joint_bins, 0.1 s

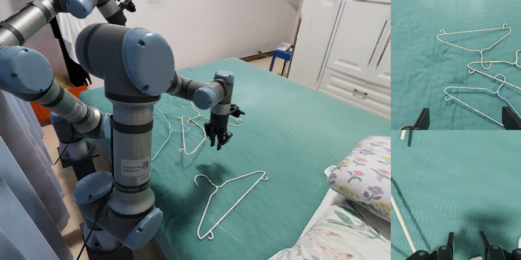R joints -66 -102 -111 -61 91 12, 506 -164 97, -8 -2 -100, 20 -98 0, 33. L joints -45 -54 -109 -86 71 41, 373 308 432, 47 1 -88, -1 -100 -1, 88. Camera -20 -804 745, 45 69 -57, 84 -55 0

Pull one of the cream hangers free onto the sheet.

133 119 142 120 129 120 96 128 128 128 128 128 128 255
